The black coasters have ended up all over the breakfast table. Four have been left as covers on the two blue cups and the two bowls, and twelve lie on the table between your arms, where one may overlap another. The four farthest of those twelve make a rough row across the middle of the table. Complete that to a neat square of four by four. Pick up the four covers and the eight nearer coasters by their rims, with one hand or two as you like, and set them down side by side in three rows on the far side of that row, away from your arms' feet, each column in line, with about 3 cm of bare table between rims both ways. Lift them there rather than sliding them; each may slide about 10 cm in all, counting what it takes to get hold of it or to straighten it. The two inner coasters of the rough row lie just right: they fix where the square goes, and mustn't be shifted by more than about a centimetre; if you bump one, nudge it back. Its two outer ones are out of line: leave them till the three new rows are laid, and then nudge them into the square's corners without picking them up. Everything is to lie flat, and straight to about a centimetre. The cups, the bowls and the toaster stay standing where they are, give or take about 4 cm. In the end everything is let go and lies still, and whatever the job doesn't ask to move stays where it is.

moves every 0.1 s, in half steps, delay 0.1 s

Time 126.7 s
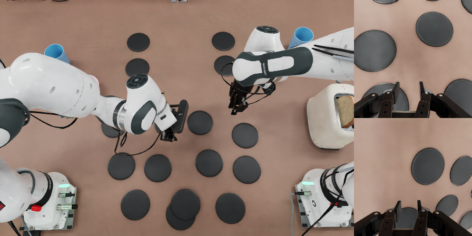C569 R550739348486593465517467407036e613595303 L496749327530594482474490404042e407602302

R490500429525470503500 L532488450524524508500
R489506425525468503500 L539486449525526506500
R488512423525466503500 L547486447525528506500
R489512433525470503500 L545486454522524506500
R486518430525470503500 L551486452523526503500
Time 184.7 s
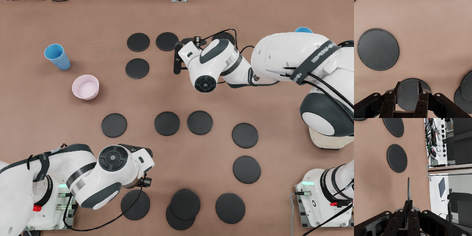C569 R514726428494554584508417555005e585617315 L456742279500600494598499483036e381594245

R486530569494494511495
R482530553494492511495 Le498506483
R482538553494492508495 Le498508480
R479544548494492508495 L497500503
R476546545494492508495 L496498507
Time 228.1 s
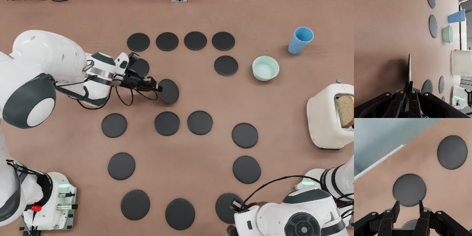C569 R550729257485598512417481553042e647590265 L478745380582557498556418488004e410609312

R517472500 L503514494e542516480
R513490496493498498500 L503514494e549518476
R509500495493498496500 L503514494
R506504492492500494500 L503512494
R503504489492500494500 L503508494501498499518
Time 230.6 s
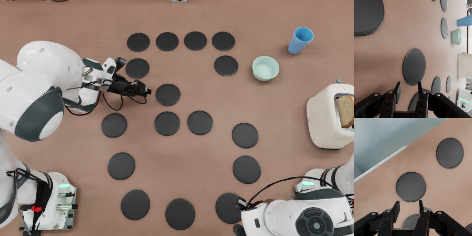C569 R552726257484598509417482553042e657592266 L465748374578563503563422495036e413607304

L510482394484474518500
L508480412487480512500
L506478411487478512500
L505480410487476512500
L505482401485474517500
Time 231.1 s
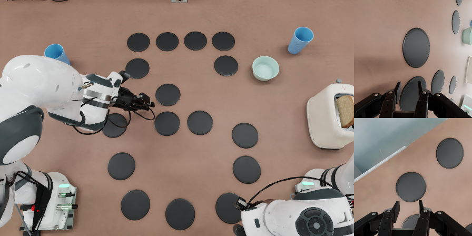C569 R552726257484598509417482553042e657592266 L468748359570571508570430509036e409600294

L506482414487480512500
L508480410487480512500
L506482411486478514500
L505484404485476517500
L503482417488482514500
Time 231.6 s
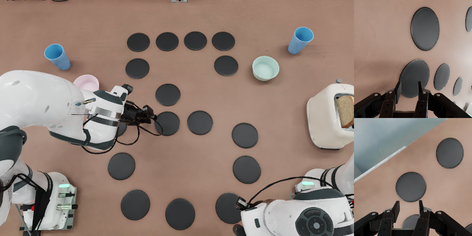C569 R552726257484598509417482553042e657592266 L471749343561578511575438524036e407597286

L505482415487482515500e474482456
L504482414487478515500e478484454
L505484404485476517500
Re503502489 L502486418488480514500
R493502498e493500487 L503486422488480514500
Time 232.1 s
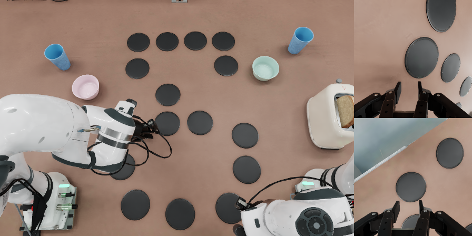C569 R552726257485598508417482553042e656592265 L473749326552585511577448538036e407596279

R487506498 L506484425488478517500
R480506500 L512482417487474518500
R480506497 L512480431491480514500e491496462
R469514491 L513482427493482515500e492496460
R455520488 L510484427492482518500
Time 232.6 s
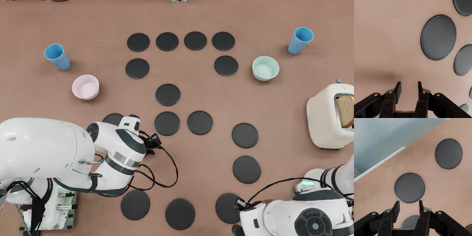C569 R550726257483598509417481553042e653591264 L476749311543590510575459552036e408596272

R444528484 L509490420490478521500
R451526486 L507492438494482517500
R441532484 L504492438493480515500
R433536481 L503494434492478518500
R423538477 L505492424491476520500
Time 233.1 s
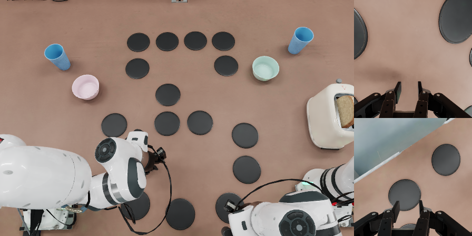C569 R542730255483598509416481551042e640589263 L478750298531595507573471562036e407597266

R435534479 L505488427493478515500e459486457
R433536476 L507488403490476518500e453486445
R428538477 L507488380487474521500e453490437
R421540475 L509490370485472522500e459494437
R434534477499506499500 L507490394490476518500e467496451
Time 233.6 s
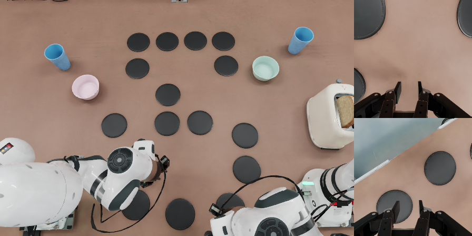C569 R529736252483598510416480551042e619590269 L480750282519598503566485573036e404596259

R427538473496506498500 L511496407491478517500
R423542474 L516504421493478515500
R418542478 L523510431493480515500
R420548482 L527516450497484514500
R428550485 L525518465501488510500
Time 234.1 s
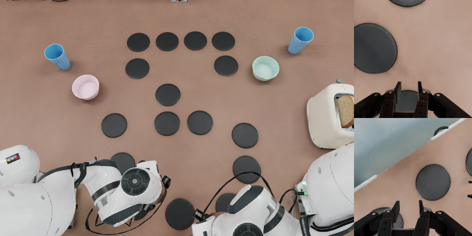C569 R517741248483598508417482552042e603595278 L481750266509599496558498582036e401597252

R438548487 L522520476501490507500
R448540492504504499500 L516520479501492504500
R459536498506504500500 L514518486500494503500
R467530501507502502500 L514516492
R474526505507502502500 L514512498
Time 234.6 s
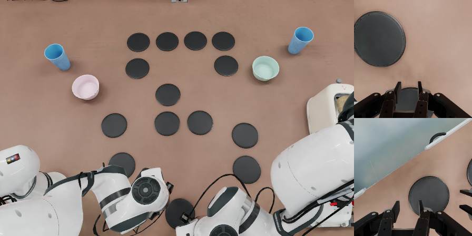C569 R509748245485599506416485553042e590601283 L481753263505600497555500584036e404599247

R480524505507504502500 L516510499
R481522507508504503500 L513508499
R483518508508504503500 L514506498
R486520508508502503500 L514504498
R488520508508502503500 L516502499
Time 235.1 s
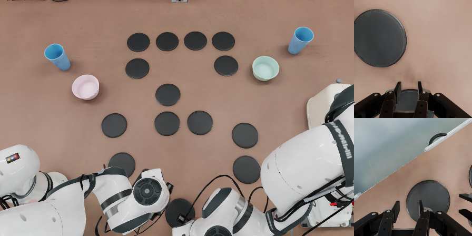C569 R507751244485599506416485553042e586604283 L481754263505600497553500585036e405600246

R490518510508504503500 L514502500
R491514511507504502500 L513502499
R490508510507504502500 L511502500
R491506511508502503500 L508502500
R491504511508502503500 L507500502
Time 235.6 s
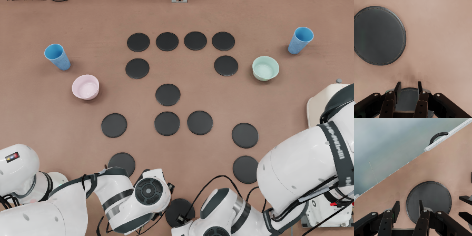C569 R507753244486599506416485553042e585605283 L483755262505600496553501585036e406601246

R494504511508502503500
R494504508506502503500
R496504504
R497502503
hold
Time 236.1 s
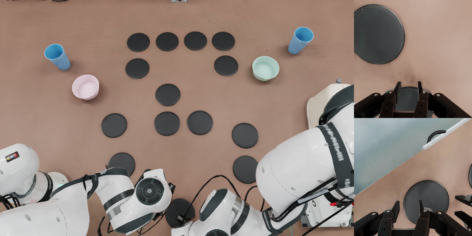C569 R506753245485598509417482553042e585605283 L483755263505600496553500584036e407601246

hold
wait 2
R500506500 L499508501
R500510500 L499516501
R500514500 L497522500
R500514497 L497520503
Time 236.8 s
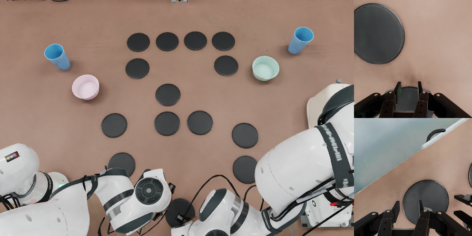C569 R506754246484598510417482553042e584606283 L483756262506600496554500584036e407601246

R499514496 L500516503
R499512496 L504512502
R497510494 L506508500
R497510494 L506508500
R497508494 L503506500
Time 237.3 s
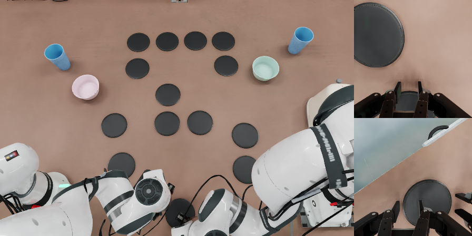C569 R506756246485598510417482553042e582607283 L483758263506600496554500584036e409603245

R497506494 L503506500
R497506494 L503506500
R497506494 L504506499
R499506496 L506506500
R499506493 L506504500
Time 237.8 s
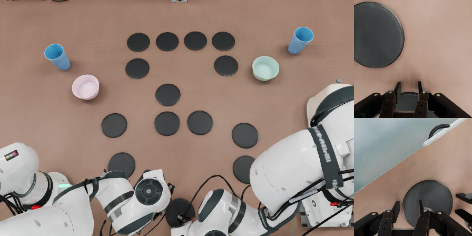C569 R506757246485598511417482553042e582607283 L483759263506600496554500584036e409603244

R499504493 L504504502
R499504493 L503502500
R500504494
R500504494
R500504494
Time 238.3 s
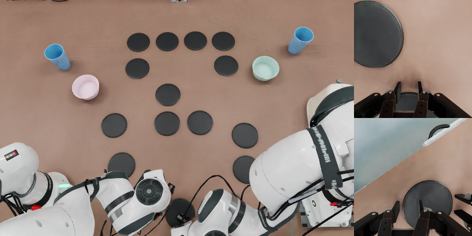C569 R506757246484598510417481553042e581608283 L483759263506600496554500584036e410604244

R502504496
R502504496
R503504497
R503504497
R503504497
R504504499
R504504499
R504504499
R500504503
R497502508
